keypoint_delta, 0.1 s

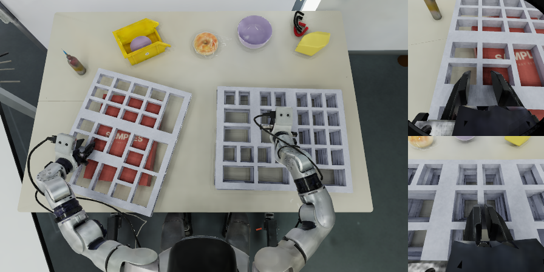R 229 801 274, 3 63 77, 100 0 -3, 8. L -387 802 193, 24 62 74, 96 -2 -29, 35. Camera 880, -1 97 26, 100 1 0

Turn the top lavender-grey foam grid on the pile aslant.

R501494500504499499487499501 L501487500502501499493501501
